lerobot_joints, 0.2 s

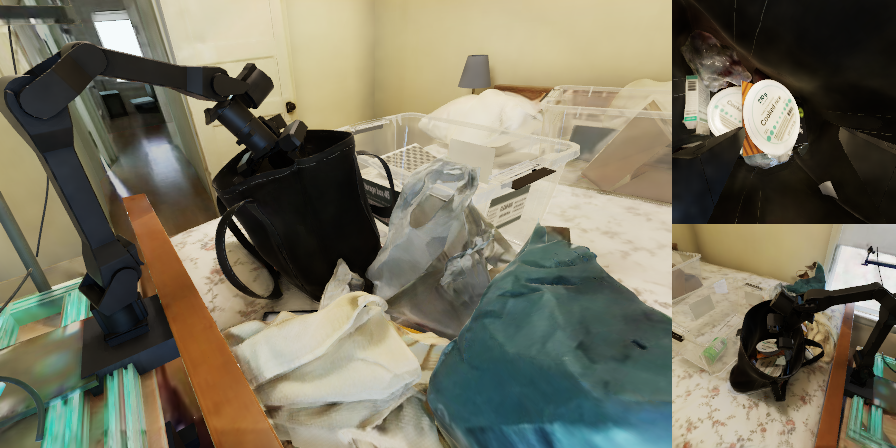R joints 20 90 73 -42 22 -22, 387 72 244, 57 -19 -80, 44 -75 50, 86. Camera 112 -554 509, 44 74 -51, 84 -54 -6
{"j1.pos": 20.3, "j2.pos": 90.3, "j3.pos": 72.9, "j4.pos": -42.1, "j5.pos": 22.4, "j6.pos": -22.5, "grip.pos": 100}

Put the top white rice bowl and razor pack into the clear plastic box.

{"j1.pos": 20.8, "j2.pos": 91.7, "j3.pos": 71.6, "j4.pos": -40.6, "j5.pos": 22.7, "j6.pos": -24.5, "grip.pos": 100}
